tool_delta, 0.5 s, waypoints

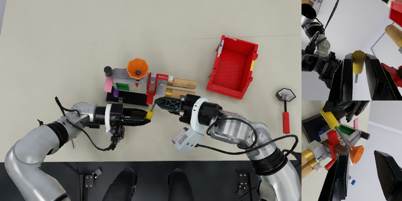R 28 596 151, -79 52 32, -53 -84 6, 31. L -11 684 136, 100 0 -5, 5 50 87, 15. Camera 823, 0 97 26, 100 0 0

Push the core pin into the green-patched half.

R527461515513492427501 L500500500500500500485
